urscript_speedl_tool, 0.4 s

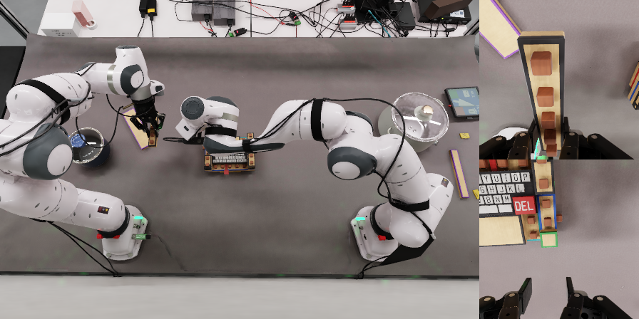R -157 1045 530, -4 95 31, -100 -4 1, 44. L -367 1036 487, 3 87 -50, 100 -1 4, 32. Camera 1214, -1 94 34, 100 1 0

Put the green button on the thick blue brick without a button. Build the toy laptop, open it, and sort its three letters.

speedl(in_tool([-0.101, -0.071, -0.060, 0.03, -0.03, 0.29]), a=5) # right
rq_move(130) # right
speedl(in_tool([0.000, 0.000, 0.000, 0.00, 0.00, 0.00]), a=5) # left
rq_move(255) # left
